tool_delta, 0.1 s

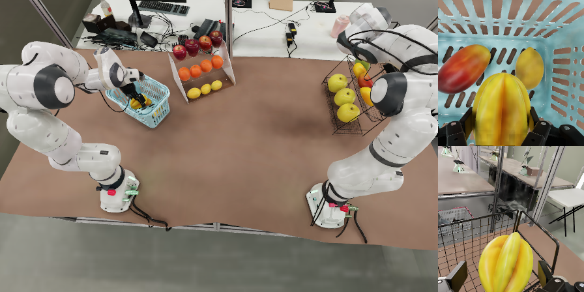R 812 701 683, 65 45 -61, -59 -20 -78, 89. L -449 987 752, 14 99 -3, 84 -14 -52, 71. Camera 1112, 1 90 44, 100 -1 0

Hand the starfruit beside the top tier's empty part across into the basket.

R501501507500500501501 L503498539500503498460
